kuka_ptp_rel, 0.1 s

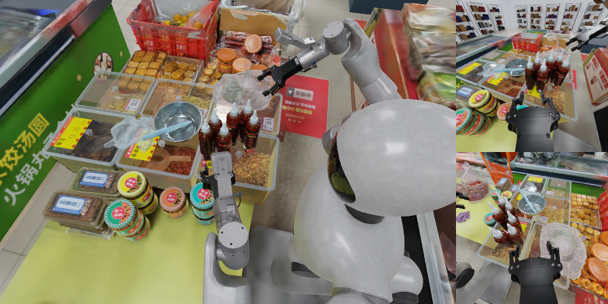R joints -66 45 105 -123 50 60 68, 255 -434 400, 75 28 -59, 36 -93 1, 71. L joints -59 42 52 -131 -89 46 17, 346 -85 378, 37 -85 -36, -92 -40 0, 45. Camera 245 245 992, 11 -54 -84, -98 -21 1

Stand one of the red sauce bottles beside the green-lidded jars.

L: PTP_REL {A1 -0.27, A2 -4.84, A3 1.32, A4 1.92, A5 1.35, A6 0.80, A7 1.51}
L: GRIP(43.0)
